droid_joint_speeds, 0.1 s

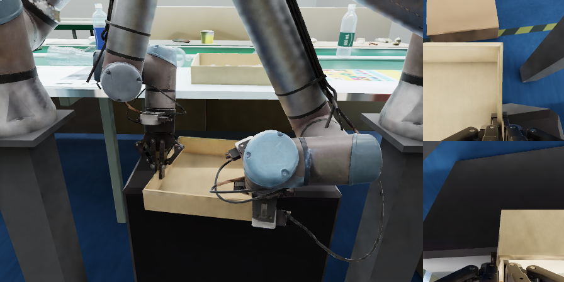R joints 177 -24 143 -203 -136 99, 74 -111 -189, 72 -11 -68, 15 99 -1, 7. L joints 18 -41 148 -190 -103 -62, 157 149 -189, -24 4 -97, 15 99 0, 7. Camera -528 1 217, 91 1 -41, 2 -100 1

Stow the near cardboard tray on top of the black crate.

[0.01, 0.00, 0.00, 0.01, 0.00, 0.01, 1.00, 0.01, 0.01, 0.01, -0.02, 0.00, 0.00, 0.59]
